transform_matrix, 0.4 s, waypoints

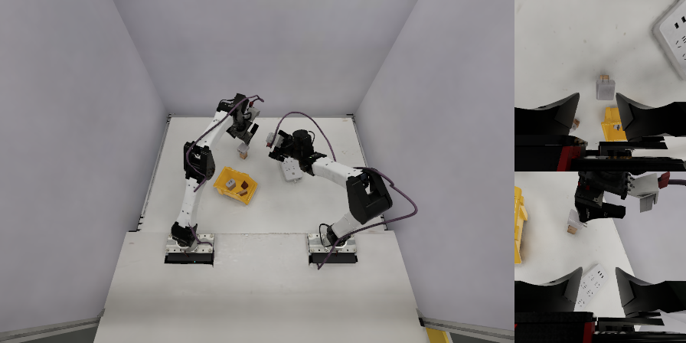R 406 -77 177, 64 64 -42, 74 -38 55, 71. L 485 97 129, 32 -20 -93, -57 -82 -2, 80. Camera -184 18 974, 49 0 -87, 0 -100 0
right matrix: -0.188 0.744 0.641 0.406 0.665 -0.384 0.641 -0.077 0.723 0.547 -0.423 0.177; gripper: 0.071
left matrix: 0.757 -0.568 0.323 0.485 -0.533 -0.823 -0.199 0.097 0.378 -0.021 -0.925 0.129; gripper: 0.080

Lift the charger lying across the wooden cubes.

right matrix: -0.310 0.750 0.584 0.416 0.664 -0.269 0.698 -0.052 0.681 0.604 -0.415 0.191; gripper: 0.070
left matrix: 0.749 -0.590 0.301 0.479 -0.549 -0.807 -0.216 0.092 0.370 -0.003 -0.929 0.129; gripper: 0.079
